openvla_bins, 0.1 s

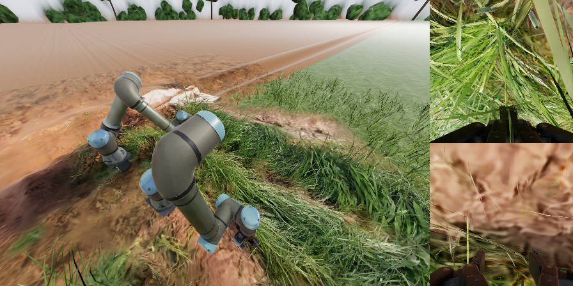R 169 528 705, 8 76 65, -66 -45 61, 55. L -144 -195 1263, 39 7 92, -92 6 39, 5. Camera 969, 0 -70 -71

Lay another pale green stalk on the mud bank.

128 128 128 128 128 128 160 127 124 126 128 128 128 0
